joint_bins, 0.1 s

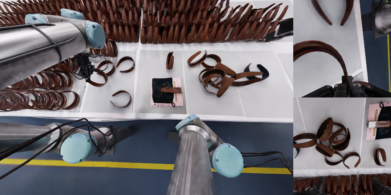R joints 45 -126 110 -95 -71 -41, 374 -368 431, 48 -1 -88, 1 100 0, 87. L joints 80 -84 111 -84 -82 -90, 355 408 146, -52 22 -83, -82 14 55, 5. Camera 107 6 644, 29 5 -95, 7 -100 -3

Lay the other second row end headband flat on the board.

128 128 128 128 128 128 254 130 127 129 123 122 140 1
